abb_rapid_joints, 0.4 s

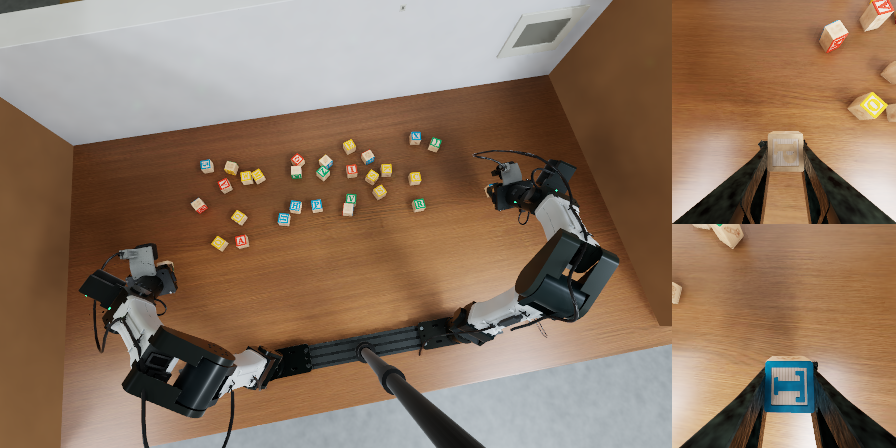R joints -39 104 62 -24 -24 -37, 355 -447 70, 55 7 -83, 7 -100 -4, 29. L joints 51 96 57 -27 26 43, 287 491 78, 56 2 -83, 5 -100 2, 29. Camera 78 65 952, 28 -5 -96, -18 -98 0
T_ROB_R: MoveAbsJ [-38.7,103.6,62.3,-23.8,-23.8,-36.6], vmax, fine, tool0;
T_ROB_R: g_MoveTo 29.3;
T_ROB_L: MoveAbsJ [50.9,96.3,57.0,-26.6,25.8,42.5], vmax, fine, tool0;
T_ROB_L: g_MoveTo 29.2;

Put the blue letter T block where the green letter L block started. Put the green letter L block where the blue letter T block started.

T_ROB_R: MoveAbsJ [-42.1,113.4,76.3,-23.0,-16.5,-24.8], vmax, fine, tool0;
T_ROB_R: g_MoveTo 0.0;
T_ROB_L: MoveAbsJ [55.2,104.5,66.2,-23.4,20.8,32.0], vmax, fine, tool0;
T_ROB_L: g_MoveTo 0.0;
